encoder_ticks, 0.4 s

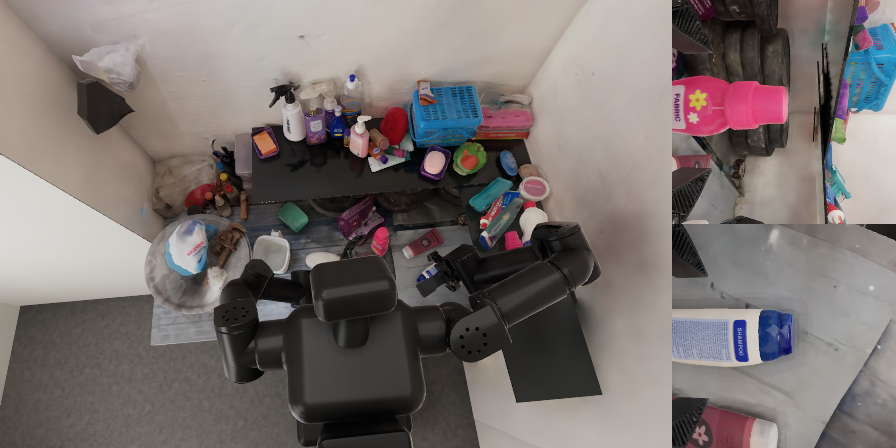R joints -117 -67 179 -136 6 43 17, 223 -357 67, 18 -5 -98, 88 46 14, 99. L joints -43 16 -124 -65 39 -52 41, 331 -139 129, 63 -78 -2, -78 -63 1, 97. Camera -34 20 1391, 34 -1 -94, -8 -100 -2
717,1285,4081,499,2119,2532,2246,99,1561,2233,639,1305,2497,1453,2514,97

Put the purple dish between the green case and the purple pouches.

717,1285,4081,499,2119,2532,2246,98,1579,2259,673,1240,2496,1495,2541,97
